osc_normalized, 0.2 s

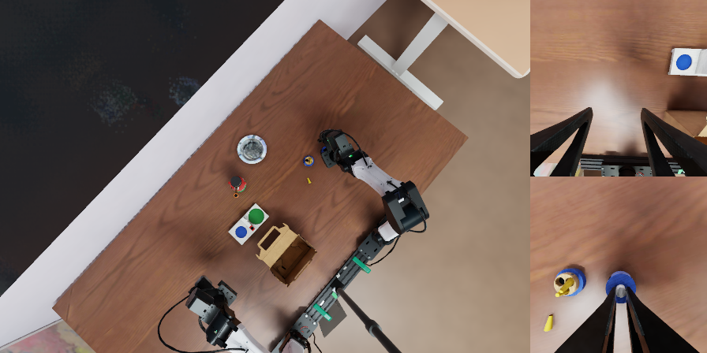R 364 -369 40, 36 -12 -92, -31 -95 0, 14. L 328 284 183, 25 1 -97, -1 -100 -1, 62. Camera 358 -5 1345, 10 -9 -99, -75 -66 -1

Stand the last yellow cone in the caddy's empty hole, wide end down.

[-0.001, -0.002, 0.019, -0.001, -0.007, -0.004, 0.46, 0.000, 0.000, 0.000, 0.000, 0.000, 0.000, -0.28]
